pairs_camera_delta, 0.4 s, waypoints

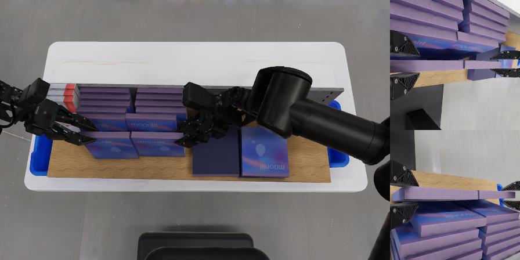R -41 21 801, -65 34 68, 2 -89 45, 25. L -287 13 793, 71 35 62, -3 88 -47, 25. Camera 1002, 0 -30 -95

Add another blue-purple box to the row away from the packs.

R: position x=+39 y=-33 z=-35 rotation rx=-3.2 ry=+0.2 rz=+0.5 grip=+1 | L: position x=-42 y=-33 z=-32 rotation rx=-3.6 ry=-0.2 rz=-0.5
